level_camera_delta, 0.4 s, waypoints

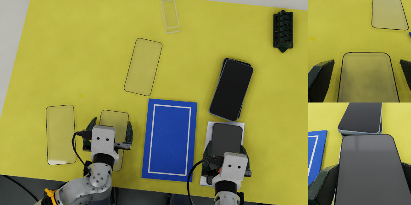R 172 939 79, 12 48 87, 99 3 -15, 73. L -103 946 139, 11 48 87, 99 0 -12, 79. Camera 976, 0 98 20, 100 0 0

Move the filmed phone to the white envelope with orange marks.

R505517498500500498487 L500500500500500500501
